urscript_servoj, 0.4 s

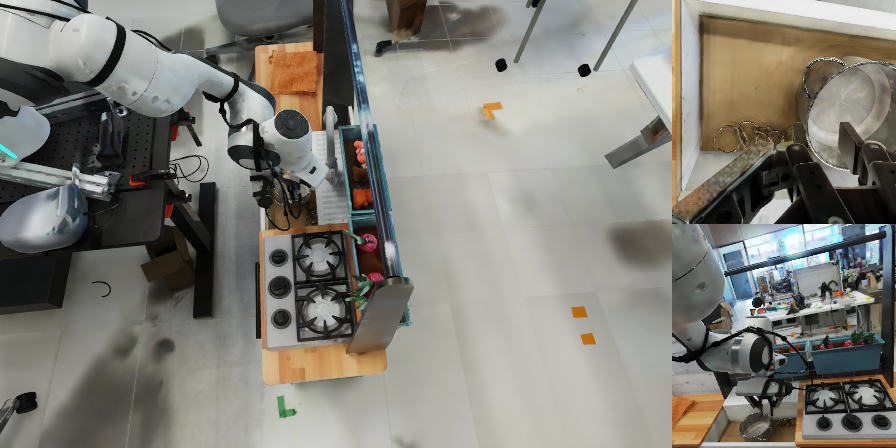R joints -27 69 19 -81 -19 141 -12, 644 -89 132, -8 14 -99, -15 98 16, 31. Camera 717 -680 1100, 4 44 -90, 100 -7 1
servoj([-0.4648, 1.2125, 0.3307, -1.4198, -0.3328, 2.4675, -0.2052])
rq_move(168)

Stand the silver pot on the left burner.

servoj([-0.4556, 1.2342, 0.3238, -1.3940, -0.3279, 2.4883, -0.1721])
